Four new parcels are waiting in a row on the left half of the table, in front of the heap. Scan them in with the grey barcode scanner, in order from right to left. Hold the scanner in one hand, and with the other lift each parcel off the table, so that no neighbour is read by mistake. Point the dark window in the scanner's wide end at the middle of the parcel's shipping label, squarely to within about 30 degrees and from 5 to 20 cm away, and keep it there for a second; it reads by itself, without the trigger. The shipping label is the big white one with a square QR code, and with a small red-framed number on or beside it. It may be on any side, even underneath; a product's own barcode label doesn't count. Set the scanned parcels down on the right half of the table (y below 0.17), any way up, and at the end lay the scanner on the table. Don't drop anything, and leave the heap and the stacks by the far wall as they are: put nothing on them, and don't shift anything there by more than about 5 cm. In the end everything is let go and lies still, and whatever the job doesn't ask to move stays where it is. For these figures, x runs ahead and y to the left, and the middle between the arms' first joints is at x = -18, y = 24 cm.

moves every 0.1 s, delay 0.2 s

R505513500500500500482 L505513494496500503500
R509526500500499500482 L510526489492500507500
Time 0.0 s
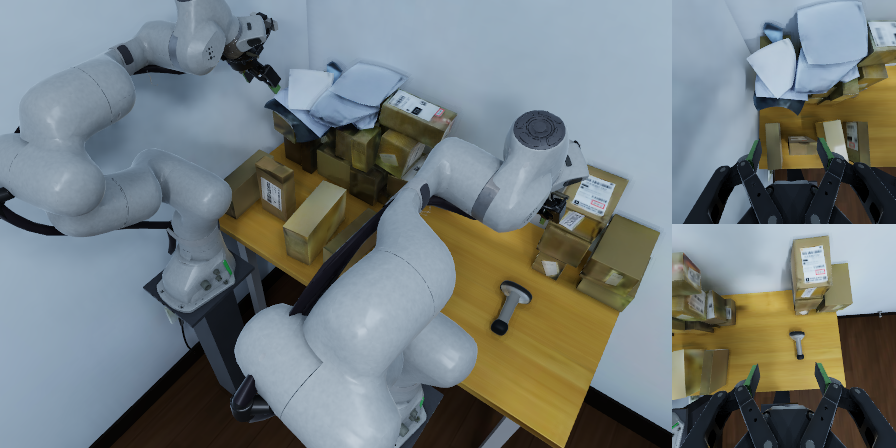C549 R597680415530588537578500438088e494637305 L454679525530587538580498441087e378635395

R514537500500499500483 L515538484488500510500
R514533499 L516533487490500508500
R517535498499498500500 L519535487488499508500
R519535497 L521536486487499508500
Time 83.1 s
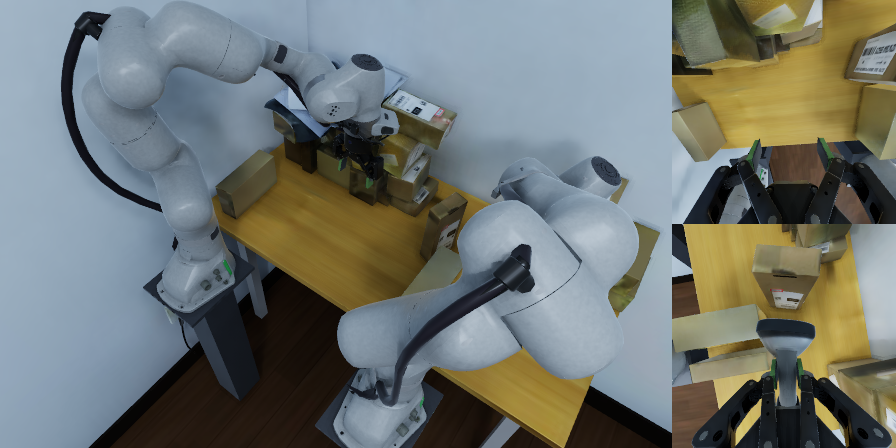C549 R603730434476593526571498571032e559618327 L512720479496600503575504433087e409609442

L461497509498499496500
L456498512498499497500
L464497509498500497500
L462496510499500497500
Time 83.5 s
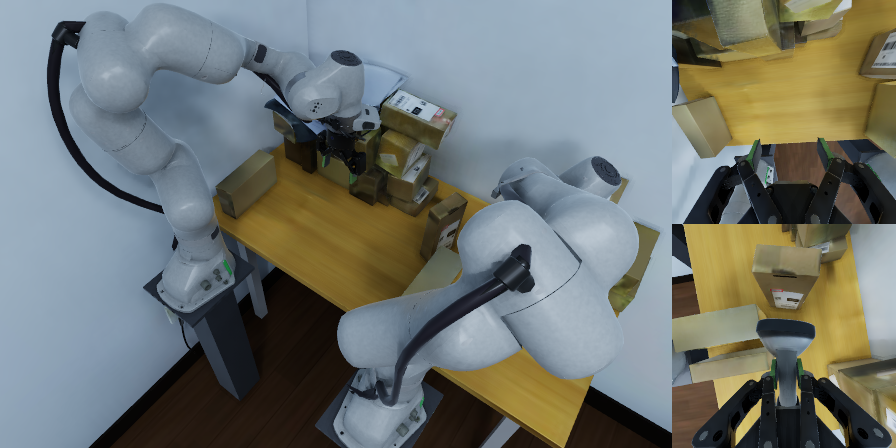C549 R603730434476593526571498571032e559618327 L501721484497600501576503435087e401610440

L460496512499500497500
L455497514499499498500
L462497512
L459497512
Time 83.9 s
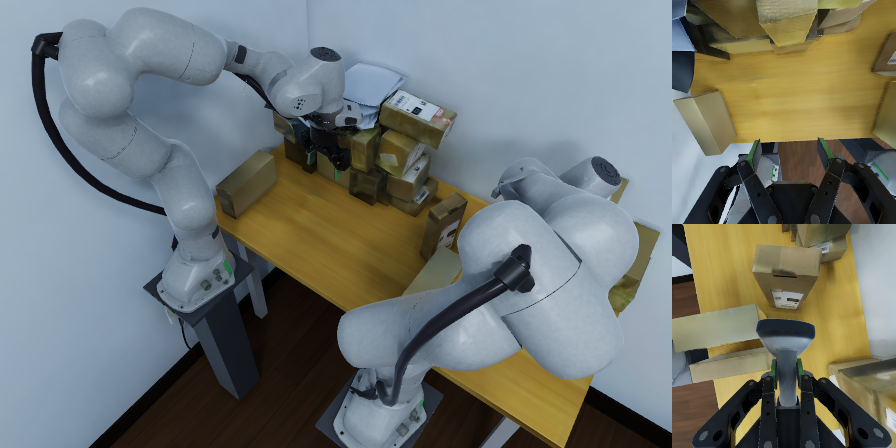C549 R603730434476593526571498571032e559618327 L490722488498600500578501438087e393612436

L457496513501500499500
L452497515
L460496511
L459496511500500499500
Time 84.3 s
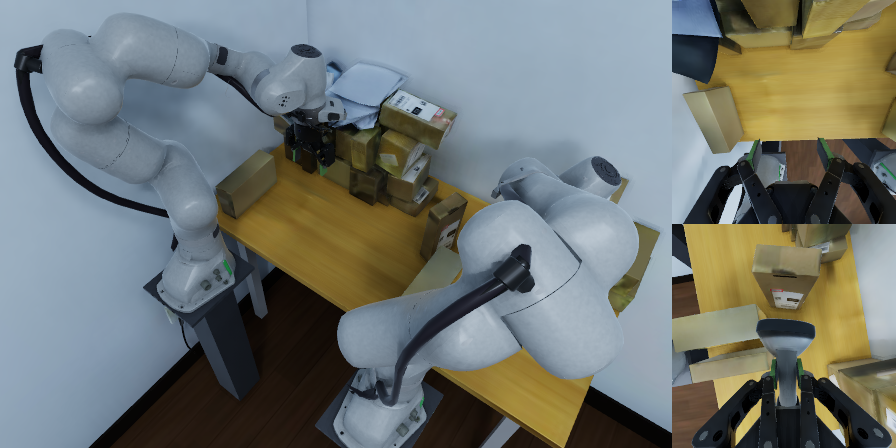C549 R603730434476593526571498571032e559618327 L481723493499600500580501440087e388613433

L457496512
L454497514500499499500
L461496511
L465498509
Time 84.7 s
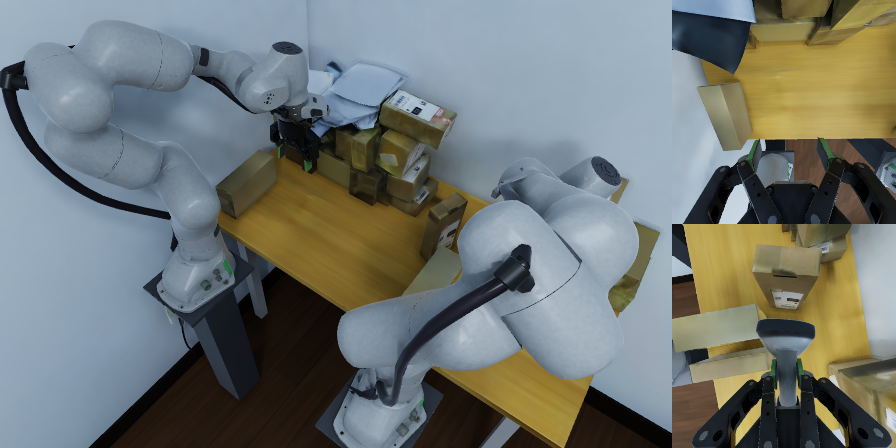C549 R603730434476593526571498571032e559618327 L469724498499600500581501442087e382616428

L470499507
L473500506501501500500
L476500506
L479499505
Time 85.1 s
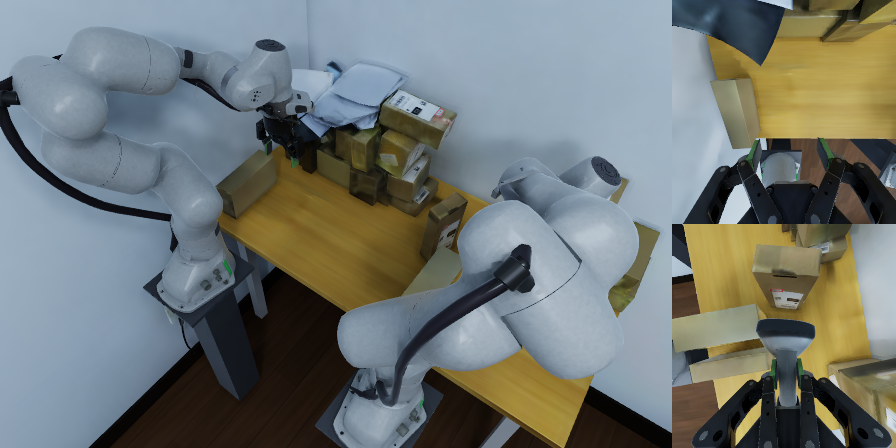C549 R603730434476593526571498571032e559618327 L461725502499600499582500443087e380618425

L482498504
L484497503501501499500
L486497503
L486497503
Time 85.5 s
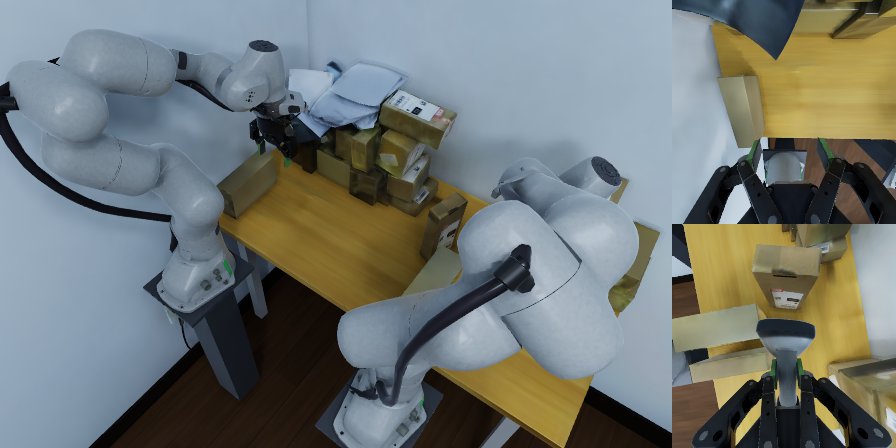C549 R603730434476593526571498571032e559618327 L457726503498600499583501444087e379619423

L486497503
L488497502
L491496501
L493495500
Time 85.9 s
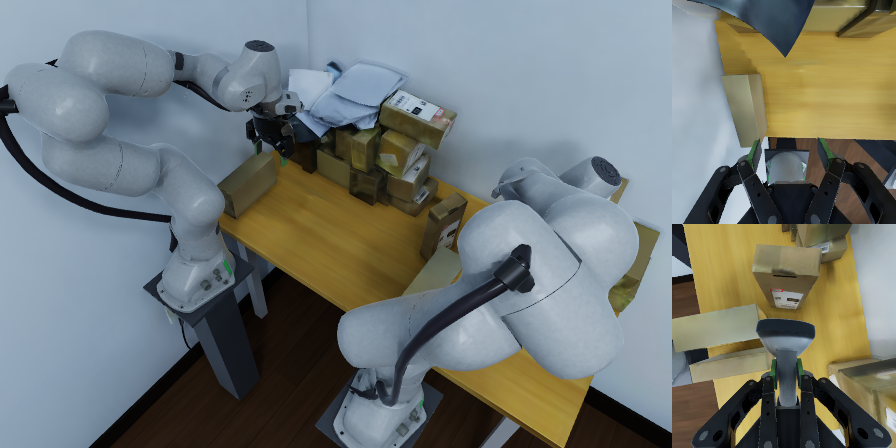C549 R603730434476593526571498571032e559618327 L454727505498600499583501445087e379619422

L495495500
L495495500
L495495500
L495495500
L495495500
L495495500
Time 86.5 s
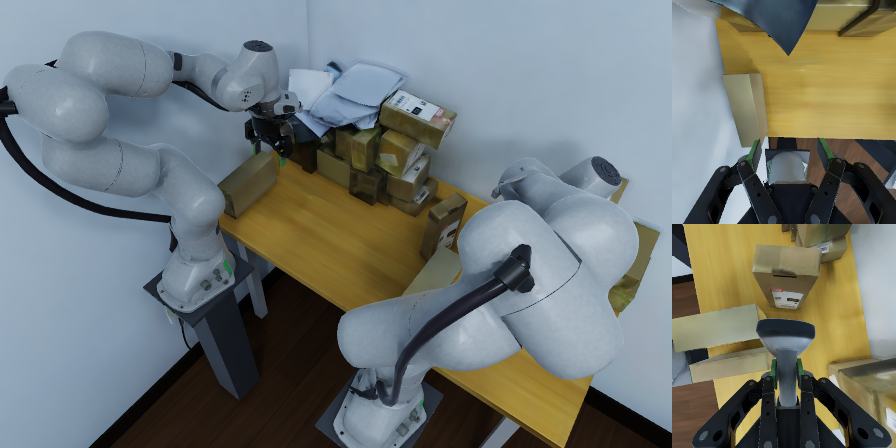C549 R603730434476593526571498571032e559618327 L454727505498600499583501445087e379619422

L496496499
L497498498
L499499498
hold
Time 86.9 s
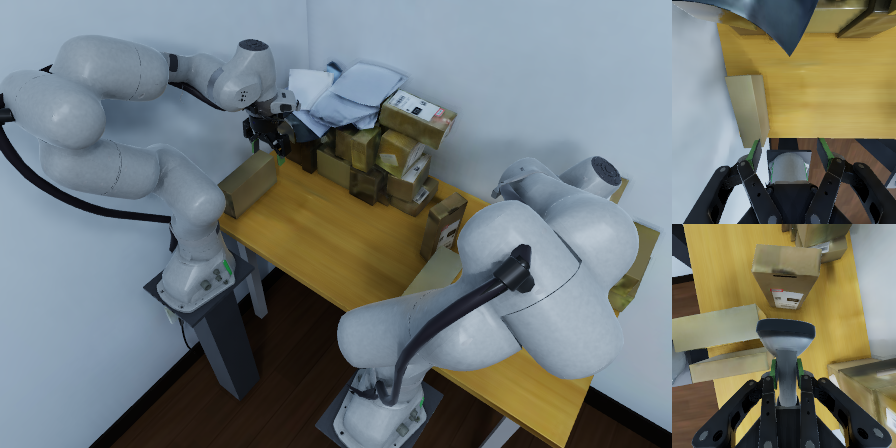C549 R603730434476593526571498571032e559618327 L453726505500600501582500443087e378621420

hold
hold
hold
L499501501e507496502
